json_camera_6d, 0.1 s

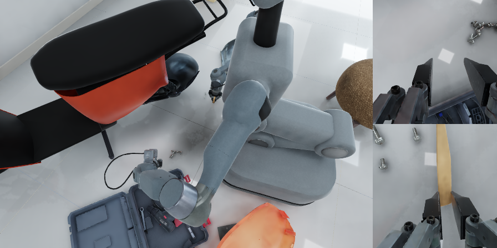R 201 -169 1494, 3 40 91, 95 27 -15, 14. L -169 202 1151, 0 -3 100, 100 1 0, 36. Camera 1244, 1 -51 -86
{"right": {"position": [0.201, -0.169, 1.494], "rotation": [0.313, -0.873, 0.374, 0.949, 0.274, -0.153], "gripper": 0.014}, "left": {"position": [-0.169, 0.202, 1.151], "rotation": [0.011, -1.000, -0.026, 1.000, 0.011, -0.004], "gripper": 0.036}}

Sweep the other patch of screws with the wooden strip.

{"right": {"position": [0.204, -0.172, 1.495], "rotation": [0.327, -0.867, 0.377, 0.944, 0.286, -0.163], "gripper": 0.000}, "left": {"position": [-0.169, 0.202, 1.150], "rotation": [0.011, -1.000, -0.026, 1.000, 0.011, -0.005], "gripper": 0.036}}
